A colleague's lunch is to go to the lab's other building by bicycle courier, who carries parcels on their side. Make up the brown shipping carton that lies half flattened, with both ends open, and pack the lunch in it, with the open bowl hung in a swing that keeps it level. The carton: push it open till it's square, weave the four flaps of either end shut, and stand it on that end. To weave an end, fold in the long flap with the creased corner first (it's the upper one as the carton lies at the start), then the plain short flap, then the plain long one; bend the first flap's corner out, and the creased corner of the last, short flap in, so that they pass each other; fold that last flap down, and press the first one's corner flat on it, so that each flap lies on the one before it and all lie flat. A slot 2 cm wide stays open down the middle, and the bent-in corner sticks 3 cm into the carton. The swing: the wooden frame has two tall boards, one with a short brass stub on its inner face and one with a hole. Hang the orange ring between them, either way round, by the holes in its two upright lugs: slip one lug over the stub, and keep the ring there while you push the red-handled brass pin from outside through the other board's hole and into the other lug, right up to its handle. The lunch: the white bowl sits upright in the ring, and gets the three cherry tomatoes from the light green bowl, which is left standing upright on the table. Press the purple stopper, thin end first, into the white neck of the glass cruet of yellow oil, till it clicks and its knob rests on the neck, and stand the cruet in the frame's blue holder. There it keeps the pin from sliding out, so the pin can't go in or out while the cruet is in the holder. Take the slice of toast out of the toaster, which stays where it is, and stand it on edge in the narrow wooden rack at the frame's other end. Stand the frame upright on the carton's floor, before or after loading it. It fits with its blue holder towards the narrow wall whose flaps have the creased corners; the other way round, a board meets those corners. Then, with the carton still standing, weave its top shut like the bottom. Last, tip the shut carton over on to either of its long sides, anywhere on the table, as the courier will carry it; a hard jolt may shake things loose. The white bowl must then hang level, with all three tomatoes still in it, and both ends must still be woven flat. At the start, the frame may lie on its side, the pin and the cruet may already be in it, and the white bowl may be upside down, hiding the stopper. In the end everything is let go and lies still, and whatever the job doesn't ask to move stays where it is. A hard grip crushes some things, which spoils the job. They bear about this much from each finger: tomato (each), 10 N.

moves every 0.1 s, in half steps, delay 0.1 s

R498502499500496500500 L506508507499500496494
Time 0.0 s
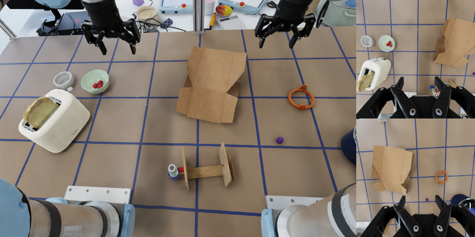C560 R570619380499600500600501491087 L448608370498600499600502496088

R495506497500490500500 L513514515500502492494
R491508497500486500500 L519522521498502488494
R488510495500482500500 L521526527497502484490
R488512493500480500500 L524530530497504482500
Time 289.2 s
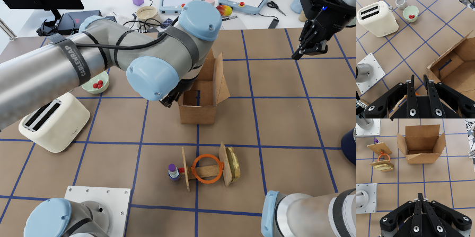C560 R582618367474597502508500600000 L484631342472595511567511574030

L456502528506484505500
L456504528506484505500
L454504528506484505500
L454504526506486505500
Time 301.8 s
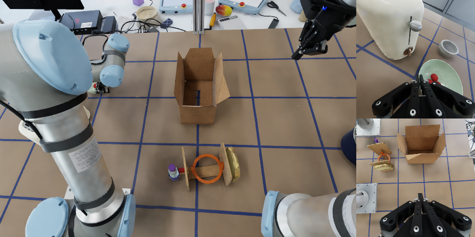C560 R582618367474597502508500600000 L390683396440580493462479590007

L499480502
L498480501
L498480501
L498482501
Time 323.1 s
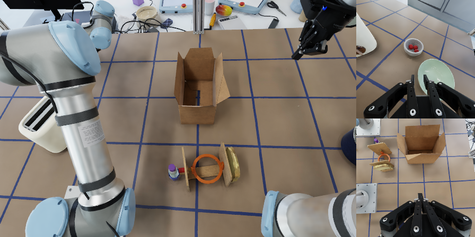C560 R582618367474597502508500600000 L373676437441580491461481590030

L516448504
L516448504
L513456502
L511468501
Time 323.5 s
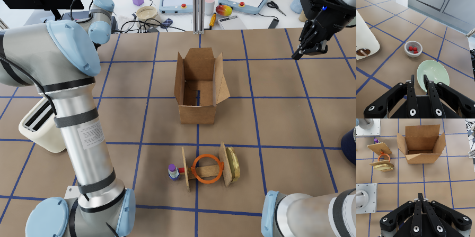C560 R582618367474597502508500600000 L375670437441580491461481590030

L507480502
L504488501
L502492501
L502494501
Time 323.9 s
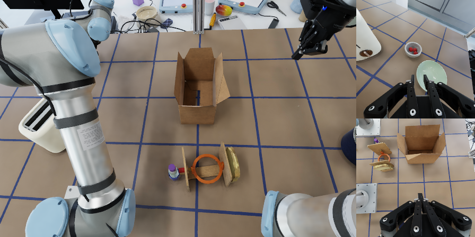C560 R582618367474597502508500600000 L376668437441580491461481590030

L502494501
L501496502
hold
hold
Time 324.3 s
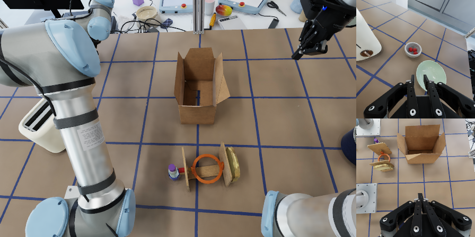C560 R582618367474597502508500600000 L376667437441580491461481590030

hold
L491502492499502496500
L483502484499504490500
L474504476500506485500
L466506470499508482500
L464506469499510482500
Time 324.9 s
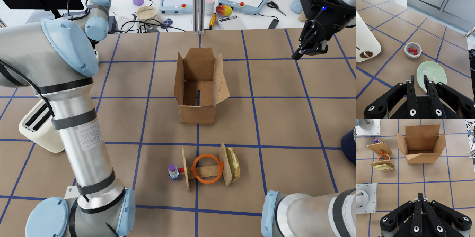C560 R582618367474597502508500600000 L374667436444583492462483591030

L463504467499510482500
L469504474499510484500
L469504474499508484500
L469504474499510484500
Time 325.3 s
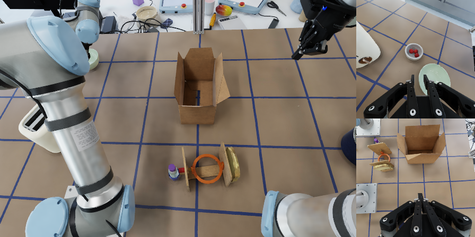C560 R582618367474597502508500600000 L370667432450586494464486592030

L466504470501510481500
L466504469501510481500
L463504467501510481500
L463504467501510481500
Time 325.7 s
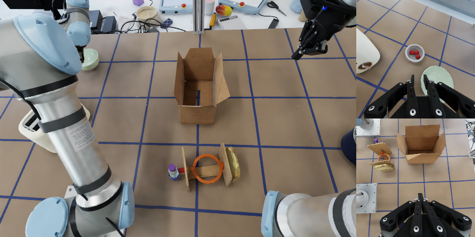C560 R582618367474597502508500600000 L366668429456590496467488594030

L469504474499508484500
L469504474499508484500
L469506474499510484500
L469506472499510482500
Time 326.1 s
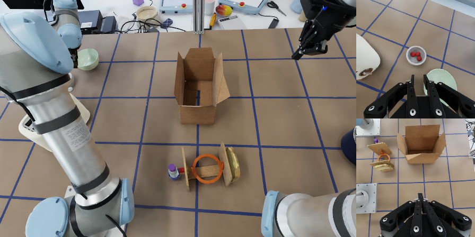C560 R582618367474597502508500600000 L362668426463593497470491595030

L466506469499510482500
L466506469498510480500
L463506467500510479500
L471506473499508484500
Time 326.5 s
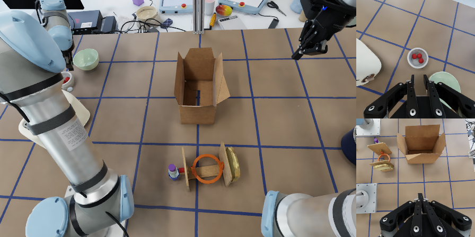C560 R582618367474597502508500600000 L358668422470595498473493596030

L471508473499510484500
L471510473499510484500
L468512470499510482500
L467512468499510482500
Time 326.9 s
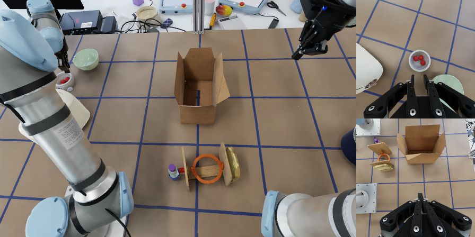C560 R582618367474597502508500600000 L354669419476597499477495597030

L467512468499510482500
L468510470499510482500
L471510473499508484500
L474510476500508485500
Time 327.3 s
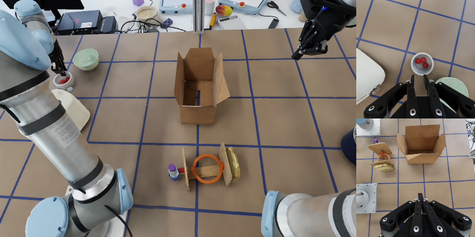C560 R582618367474597502508500600000 L350670415484599499481497598030

L477510478500506485500
L479510479500506487500
L480510481500506487500
L482508482499506490500
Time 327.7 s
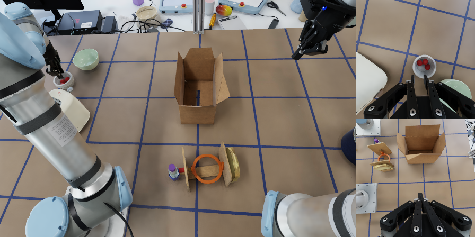C560 R582618367474597502508500600000 L347671413489599500483498599030

L485508484499506490500
L485508486500504492500
L488506487500504492500
L488506489500504492500
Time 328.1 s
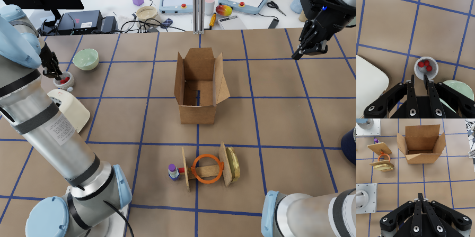C560 R582618367474597502508500600000 L345672411493600500485499599030

L490506488500502494500
L491506490500502494500
L491504492
L493504492501502496500
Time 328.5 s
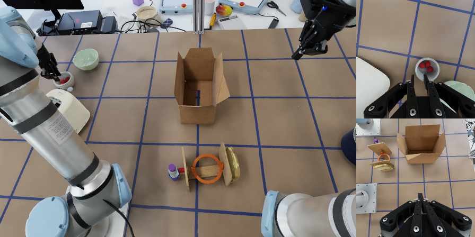C560 R582618367474597502508500600000 L344672410495600500486499599030

L493504492
L493504492499502496500
L494506493
L496506493499502496500
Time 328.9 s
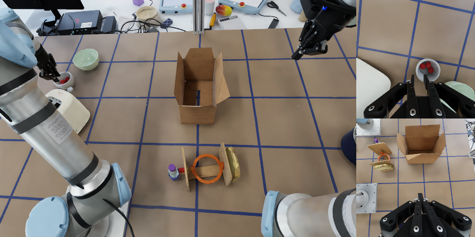C560 R582618367474597502508500600000 L343672410496600500487499599030

L494504493
L494506493500502494500
L494506493
L494506493
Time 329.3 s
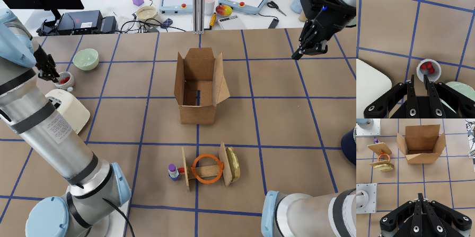C560 R582618367474597502508500600000 L343672409498600500488500599030

L494506493499502496500
L494506495
L497506497
L498504499
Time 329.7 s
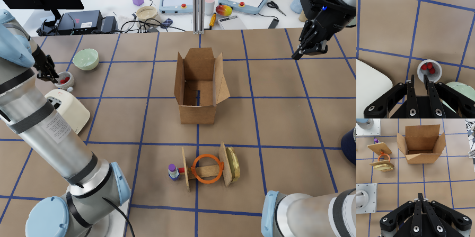C560 R582618367474597502508500600000 L342672408499600500489500599030

L499504498
L499504498
L499504498
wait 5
L500512500
L498524501
L498534501
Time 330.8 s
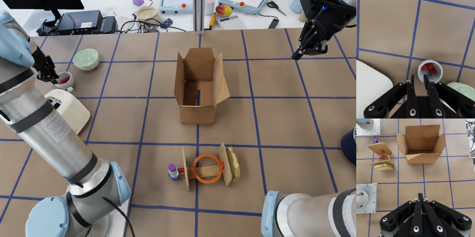C560 R582618367474597502508500600000 L342674408500600499489501599030

L498542501
L498540501
L498542501
L498544501
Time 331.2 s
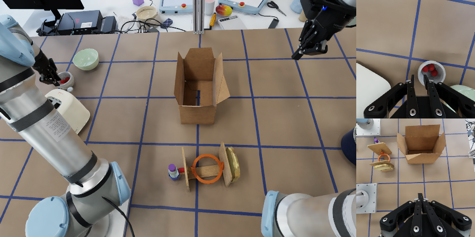C560 R582618367474597502508500600000 L342679408500600499489500599030

L498544501
L498536501
L500526500
L500518500
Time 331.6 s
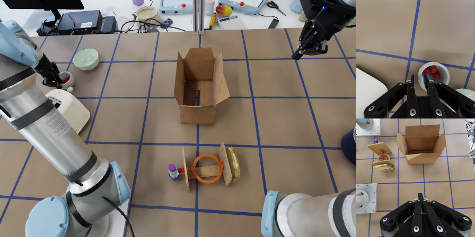C560 R582618367474597502508500600000 L341684408500600499489500599030

L500512500
L500508500
L500506500502500499470
L500504500502500499470
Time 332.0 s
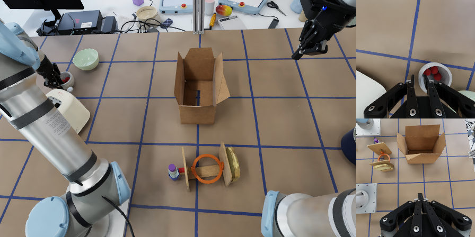C560 R582618367474597502508500600000 L341685408500600499489500599030

L498502501502500499470
hold
L499498502500500500478
L501498502500500500492
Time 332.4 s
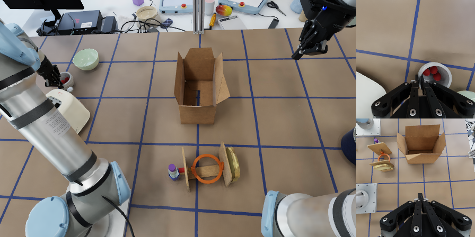C560 R582618367474597502508500600000 L341685408500600500489500599009

L501498502500500500492
L501498502500500500492
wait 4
L500496500
L500494500
L500484500
L500478500
L500472500
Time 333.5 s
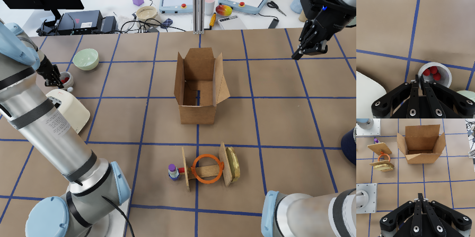C560 R582618367474597502508500600000 L341684408500600500489500599009

L500470500
L498472501
L498472501
L498476501
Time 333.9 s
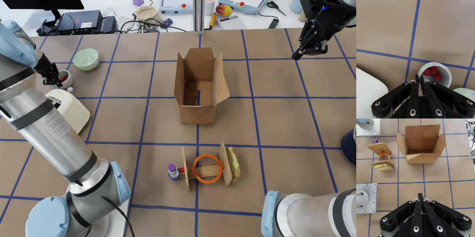C560 R582618367474597502508500600000 L341681408500600500489500599009

L498478501
L499480498
L499482498
L499482498
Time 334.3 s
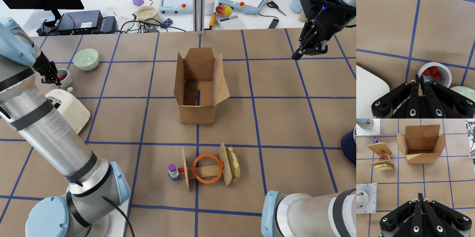C560 R582618367474597502508500600000 L342679408500600500489500599009

L498484501
L498484501
L498486501
L498486501
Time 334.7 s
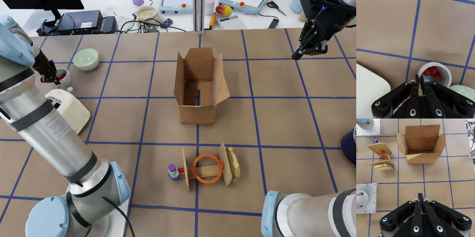C560 R582618367474597502508500600000 L342677408500600500489500599008

L498488501
L498488501
L498488499
L498488499
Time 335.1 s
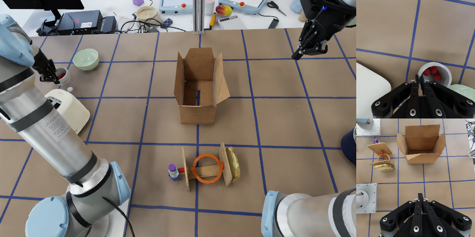C560 R582618367474597502508500600000 L341676408500600500489500599008

L498488499
L498488499
L498488501
L498488501
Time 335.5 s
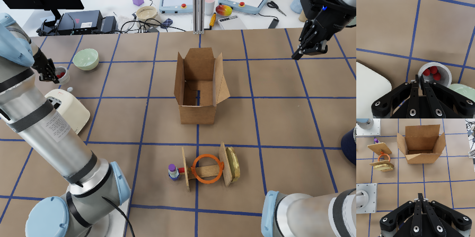C560 R582618367474597502508500600000 L342675408500600500489500599008

L498490501
L498492499
L499494498
L499494498
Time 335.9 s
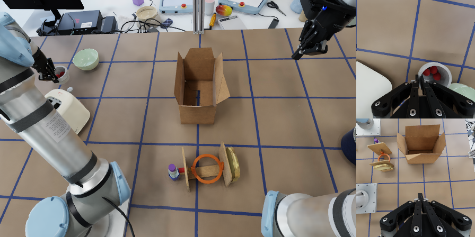C560 R582618367474597502508500600000 L341675408500600500489500599008

L499496498
hold
hold
hold
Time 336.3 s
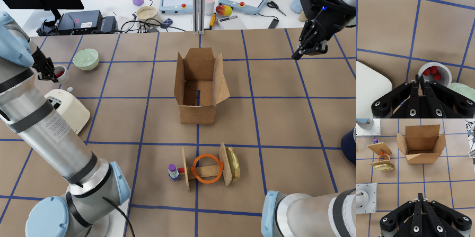C560 R582618367474597502508500600000 L341674408500600500489500599008

L501490498
L505478496
L507466496
L509460495
L510454497
L510452497
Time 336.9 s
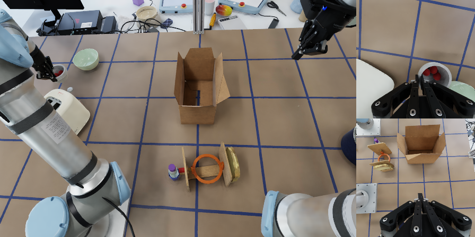C560 R582618367474597502508500600000 L342670407500600500489500599008

L511450497
L511450497
L511450495
L511450495
